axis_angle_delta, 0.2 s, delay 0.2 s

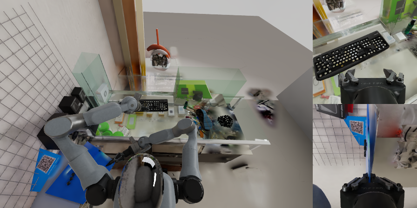R 139 281 135, -57 82 -1, 0 -1 -100, 4. L 566 53 223, 52 -25 -82, -43 -90 0, 80. Camera -48 -32 1054, 62 -1 -78, 2 -100 3

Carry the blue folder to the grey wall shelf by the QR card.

right position: -0.8 3.2 -1.2; rotation: 0.20 0.06 0.98 2.8; gripper: 0.0
left position: 0.0 0.0 0.0; rotation: -0.19 -0.52 0.83 0.1; gripper: 8.0
